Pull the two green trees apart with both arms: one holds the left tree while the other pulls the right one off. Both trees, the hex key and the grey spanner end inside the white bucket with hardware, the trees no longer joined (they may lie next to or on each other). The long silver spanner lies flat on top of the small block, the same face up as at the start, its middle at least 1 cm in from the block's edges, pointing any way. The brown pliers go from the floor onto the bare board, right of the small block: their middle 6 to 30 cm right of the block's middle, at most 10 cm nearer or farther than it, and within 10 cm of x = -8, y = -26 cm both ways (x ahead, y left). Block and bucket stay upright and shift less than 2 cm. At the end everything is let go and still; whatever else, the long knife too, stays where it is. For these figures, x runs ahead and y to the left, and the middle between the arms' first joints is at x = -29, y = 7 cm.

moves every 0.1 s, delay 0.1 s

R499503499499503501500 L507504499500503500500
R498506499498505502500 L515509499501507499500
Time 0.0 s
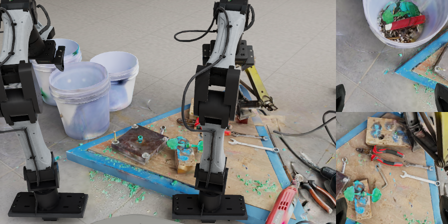C534 R544630506504587548600498495098 L407632511504589546600498494098

R497513497497511504500 L525515498501512499500
R495518496496515506500 L533516497503515499500
R496521495495520506500 L537515498506518498500
R497519496497523506500 L538515500507519498500
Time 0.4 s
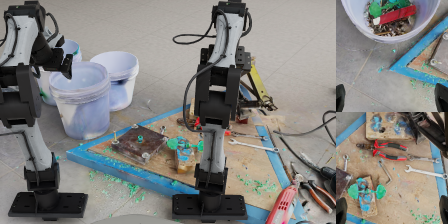C534 R542636505503590543599503487098 L414639509510590542599497484098

R498518497498525506500 L538515501507519498494
R498518497498526506500 L539515503507519497494
R498518498498526506495 L539515503507519497495
R498518498498526506495 L539515502507519497500
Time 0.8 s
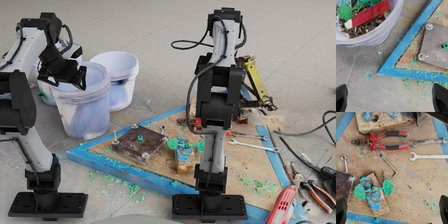C534 R540644503504594535594508467097 L426646507519589541594496465092

R498519497497526506495 L540514502507519497500
R498519497497526506500 L540514502507519496500
R497519497497526506500 L540514502507519496500
R497520497497526506500 L540514502507519496500
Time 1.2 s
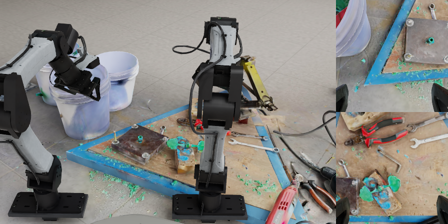C534 R538650502504596529585511449092 L437653505527588538586495449091

R497521497496526506500 L541514502507519496500
R497522497496525506500 L541514502507519495500
R497522498496525506500 L541516502506519495494
R496524498495525506500 L541517502506519495494
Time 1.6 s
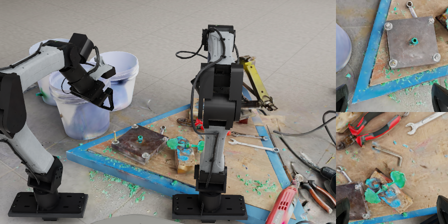C534 R536658499503598521568514428092 L450660503537586534573495432090

R495524498495525507495 L542518502505520496495
R494525498494525507495 L543518502505520496500
R493525497494524508495 L543518502505520495500
R492525497494524508500 L543518501505520495500
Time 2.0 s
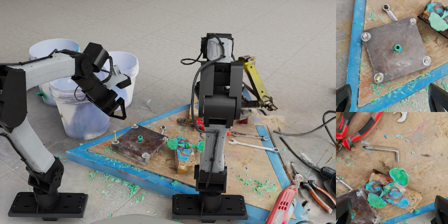C534 R535666498501599515549512414088 L461668502544585527559495419084

R491525497494524508500 L542518500505520495500
R491524497495524508500 L543517500505520495500
R492524497494524508500 L543518499505520494495
R492524496494524508500 L543518499505521494495
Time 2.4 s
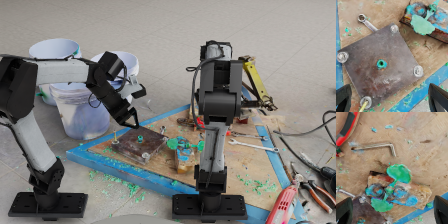C534 R533674496496600509528509404086 L473675501550584520543495410083

R492525496494525508500 L543519498505521494500
R492524496494524508500 L542517498504520495500
R494517497495518506500 L532510499504515495500
R496514498496516505495 L529505500504514495500
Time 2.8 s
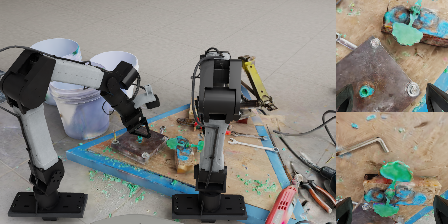C534 R530681495490599504507505400086 L484684499554583510525496403079

R497512498496514504495 L527500502505512494500
R498512496496513504500 L528501502504512494500
R498511496495512503500 L526500501503511494500
R499509496496509503500 L521497502503509495500
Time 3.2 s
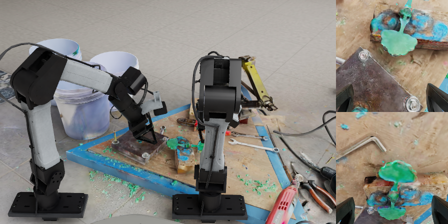C534 R529684495486599504497504400082 L489687498556583507516497401079

R499507496496508502500 L519495503503508495500
R500506496497506502500 L518494502503507495500
R500506495496506501500 L517496502502507495500
R500507495496506501500 L517497501502507495500
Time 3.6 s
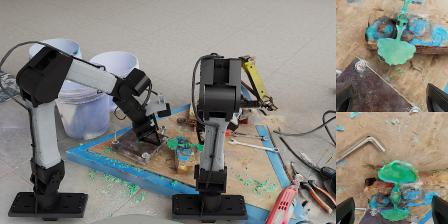C534 R528686495484599504490503401082 L493689498557582504510498401079

R500507494496505501500 L517498501502507496500
R500506494496505501500 L516497501502506496500
R500504495496504501500 L514495501501505496500
R501503495497503501500 L511493501501504496500
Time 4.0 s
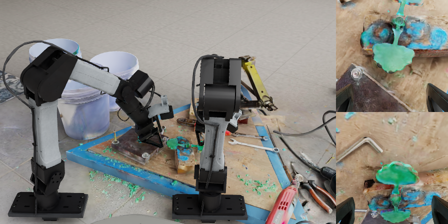C534 R528687495483599504486502401082 L495690498558582502506498400079

R501503495497502500500 L510492502501503496500
R501503495497502500500 L509493501501503496500
R501502495497502500500 L509493501501503496500
R501502496 L508495501501503497500
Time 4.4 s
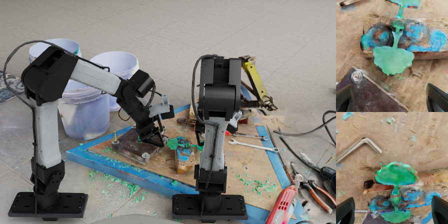C534 R528687495483598503485501401082 L496690498559581502505499400079

R501501496 L505497500
R500501496 L502499500
R500500497
R500500498
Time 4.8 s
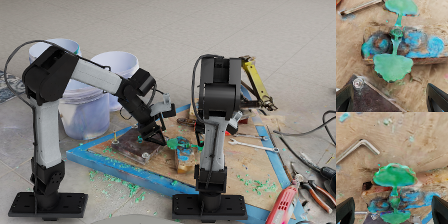C534 R528688494483598502484499401082 L497689498561580501503499400079

hold
hold
hold
hold
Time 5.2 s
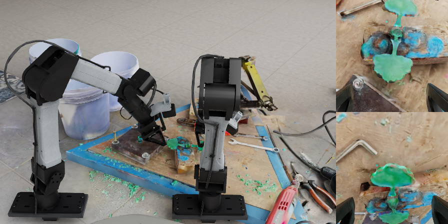C534 R528688494483598501484498401082 L498689498561579501502499400079

R501505500 L505506499500499500500
R502511499501499500500 L511512499
R501516500 L515516499499498500500
R501518502 L513517500
R500515506503498499500 L511514503500496500500
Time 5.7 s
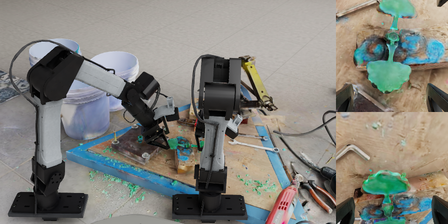C534 R528691492482598499483496402082 L501692497561579499500498400079

R500512508504498499500 L508509504501496500500
R500510509504498499500 L506508504501496500500
R500509508504498499500 L504507504501496501500
R499509507503498499500 L503508504501496501500
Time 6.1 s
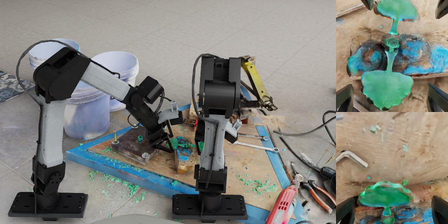C534 R528694492482598499483496402082 L504695496561579499501498400079

R499507506503498499500 L501507504501497501500
R499507506503498499500 L500505503501497501500
R499508505503498499500 L499504503500497501500
R499506505503499499500 L498503502500497501500
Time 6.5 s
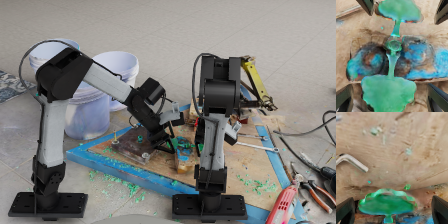C534 R528697492482598500483497401082 L505696497562579500501499400079

R499504505503499499500 L498504502500497502500
R499502506503499499500 L498504502500497502500
R499501505 L498504501500497502495
R499501504 L498503501500498501495
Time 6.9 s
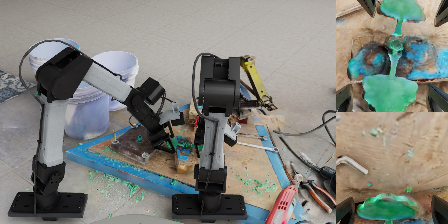C534 R528698493482598500483497401082 L505696497561579501503499400078

R499501503 L499502500500499501491
R499501503 L499502499500500500491
R500500502 L498502499499500500491
L498502498499500500491
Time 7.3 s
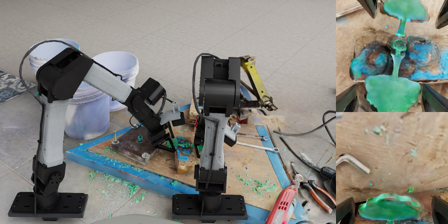C534 R527699493483598502484499401082 L505696498561579502504499400067

L498502498499500501491
L498502498499500501491
L499501498499500500491
L499501498499500500491
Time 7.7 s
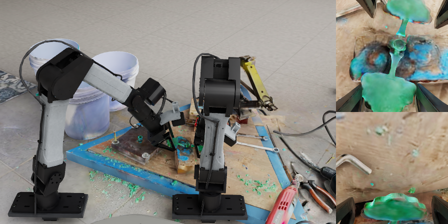C534 R527699493483599502484499401082 L505696498561579502504499400056

L499501498500500500495
L498501498500500501495
L498501498499500501495
L498501498499500501506
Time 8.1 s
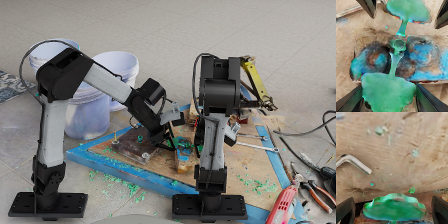C534 R527699493483599502484499401082 L505697498561579502504499400055

L498501498
L498501498
L498501498
L498501498
L498501498
L498501498
L498501499
L498501499
L498501498
L499501499
hold
R500500499499500500495
R500500498499500500495
R500500498499500500491
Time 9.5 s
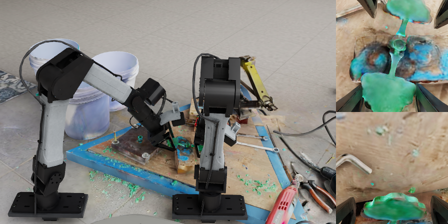C534 R527698493483599502484499401078 L505697498561579502504499400055

R500500498500500500491
R500500499500500500491
R500500499500500500491
R500500500500500500491
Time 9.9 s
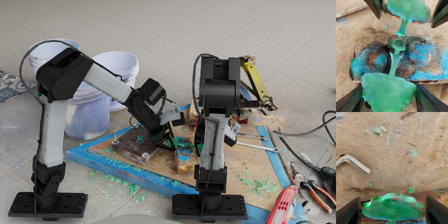C534 R527699493483599502484499401068 L505697498561579502504499400055

R500500500500500500491
R500500500500500500491
R500500500500500500491
R500500500500500500495
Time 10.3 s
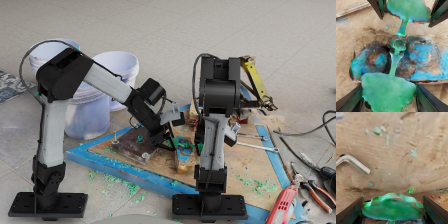C534 R527698493483599502484499401060 L505697498561579502504499400055

R500500500500499500495
R505499499500499500495
R510498499500499500506
R514497498
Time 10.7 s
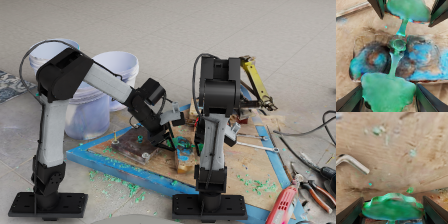C534 R527698493483599502484499401060 L505697498561579502504499400055

R515497498
R514496499
R509496501
R509496501
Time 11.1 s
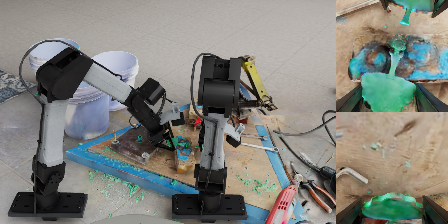C534 R531698491483599500483498401060 L505697498561579502504499400055

R510495502
R511494503
R510494503
R507494505
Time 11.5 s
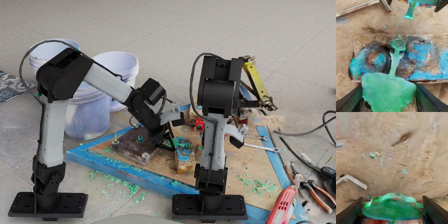C534 R533698490483598500483497401060 L505697498561579502504499400055

R505494506
R504494507503499500500
R504495507
R504495507
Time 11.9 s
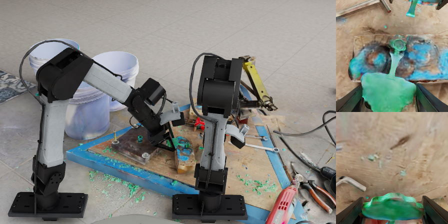C534 R534698490483598499484497401060 L505697498561579502504499400055

R503495506
R501497504
R500499502
hold
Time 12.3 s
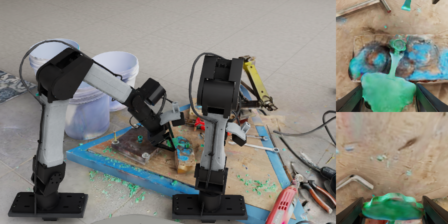C534 R535697492483599502485499401060 L505697498561579502504499400055

hold
R498496500501498500500 L495492501500497501500
R496492500502496500500 L491483501499494503500
R494489501504494499500 L483472506499489504500
R492487502505492499500 L477462511499485505500
R491489501504492499500 L478455516500484504500
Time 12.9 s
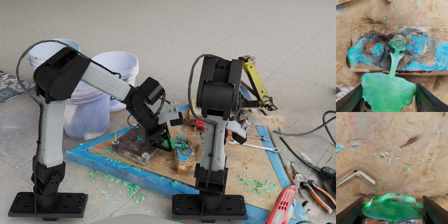C534 R535695492484599504487502401060 L501696496555583501509495401055

R489488502504490499500 L478449525502483502500
R488488503504490498500 L477448528503483501500
R487487503505489498500 L474451527503483502500
R486488505506489498500 L473452526502483503500
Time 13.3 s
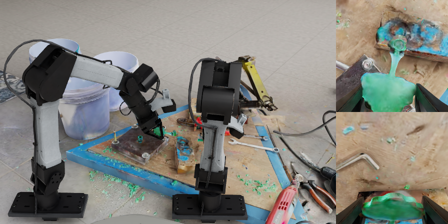C534 R532691493484598508497507400060 L492686502548588508526494404055

R486489506506489498500 L473452525502483503500
R486490507506489497500 L473452525502483502500
R486490509506489497500 L472452524503483502500
R486490509507489497500 L471452524503483503500
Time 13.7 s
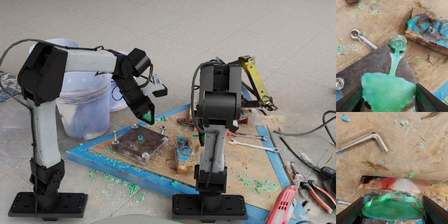C534 R527687494485598512508513401060 L484676509539591513543495410055

R486490510507490497500 L471451524503483503500
R486490511507489497500 L471452524503483503500
R486489512508489496500 L470456523502483504500
R486489512508489496500 L470461521501483504500
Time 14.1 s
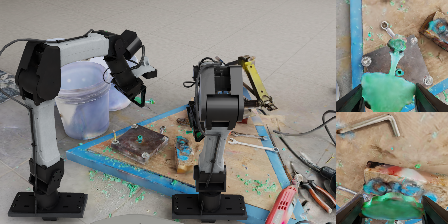C534 R522684496485598515519518404060 L475664516531593519557498418055

R483488513509488496500 L469466521499483505500
R481486516511487496500 L467468521499483505500
R486489515509490497500 L475476516500488503500
R485488517510490497500 L474478515501489503500
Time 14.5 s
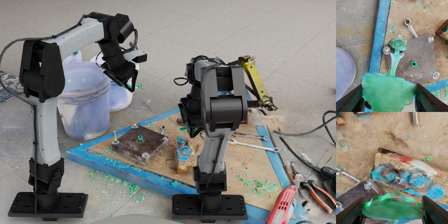C534 R517681498485597519532523408060 L466654522522595522570500429055

R484487518511489497500 L471479516500489502500
R478485520513486497500 L466478522501487501500
R476483522514484497500 L462479524502487500500
R476482523514484496500 L461484521502488499500
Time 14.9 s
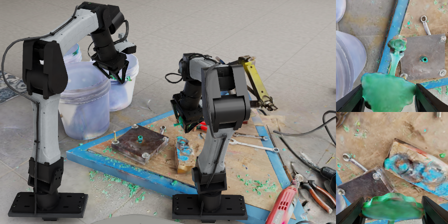C534 R512678501484596524543528414060 L456650527516596521578500438055

R476482523515484496500 L462487521502490499500
R476483523514484496500 L462490521503491498500
R476485523513485496500 L462491522503492497500
R475485524513485497500 L463491522504494496500
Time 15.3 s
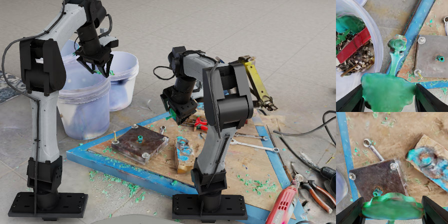C534 R505672504482593531558535426060 L442648532512597520587500450055

R474485524514484497500 L464490523505495495500
R474485523514484497500 L466493524505496495500
R473484524514484497500 L466495524505496496500
R473483525514484497500 L471504526505497496500
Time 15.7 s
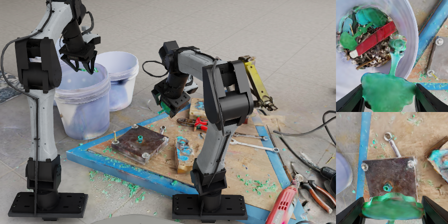C534 R499669508480591536568539438060 L430648537511597520591498459055

R472483525515484497500 L474511527506497497500
R472483524515483497500 L484521527507499498500
R471483523515483497500 L491529529509501499500
R470482524515483497500 L497534529510502500500
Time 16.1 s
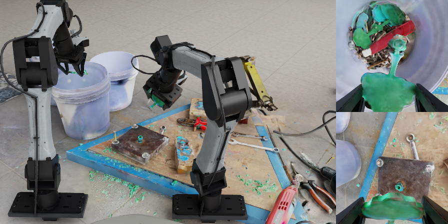C534 R491664513476588541579543456060 L420655542511598518594495466055

R470482525515483498500 L500532532512502500500
R469482524515483498500 L500528535514502501500
R470482524514484498500 L500524536515502502500
R475486519512488499500 L500514532515502502500
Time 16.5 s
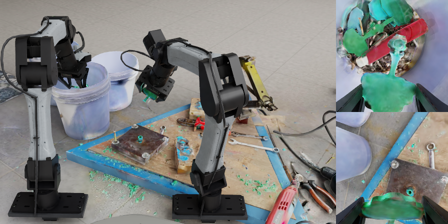C534 R484660517471584545586543474060 L420670544511598516594495466055

R477487518511489500500 L500513530513502502500
R479489516510490500500 L500512528512502501500
R478488517510490500500 L500513526511502501500
R478488516510491501500 L501514523510502501500
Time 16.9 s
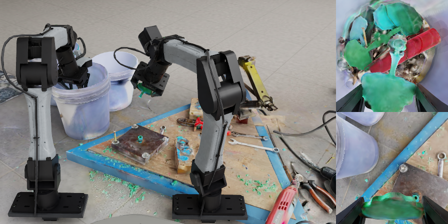C534 R480657520469582547590542486060 L419676548510597521594498466055

R482491514508493502500 L501507521509502501500
R482491513508494502500 L501504521509502501500
R481491513507493502500 L501502520509502501500
R480490514508493502500 L502504519508502501500
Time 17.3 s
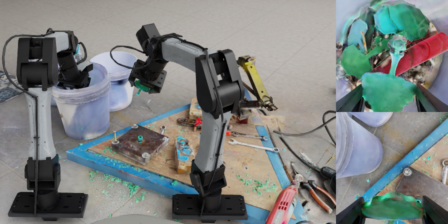C534 R478655521467581548591541492060 L419680550509597522594499466055

R480490514508493502500 L502506517508502501500
R479491513507493503500 L502506517507502501500
R479491512507493503500 L502506517507502501500
R481492512507494503500 L502502517508502501500
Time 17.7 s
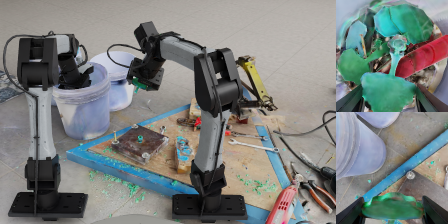C534 R476654523466580549592540499060 L419683551509597523594500466055

R483493510506495503500 L502500516508502501500
R485493509505496503500 L502497514507502501500
R485494509505497504500 L501495515507502501500
R486495509504497504500 L501494514507502500500
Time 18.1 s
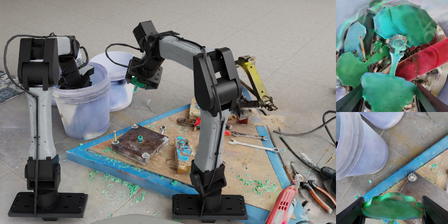C534 R475653523465579550592539502060 L419685551508597524594500465055

R486495508504497504500 L502494514507502500500
R488496507503498503500 L502495513506502500500
R491495506503499503500 L502496510505501500500
R495495504503500502500 L501497506503501500500
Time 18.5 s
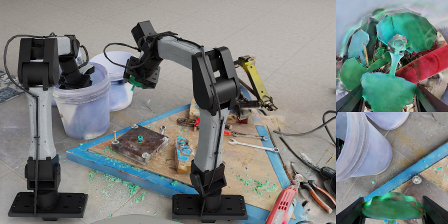C534 R473653525463578550591541504060 L419684553508596527594502465055

R498497503 L500498504
L500498501
hold
R502501499
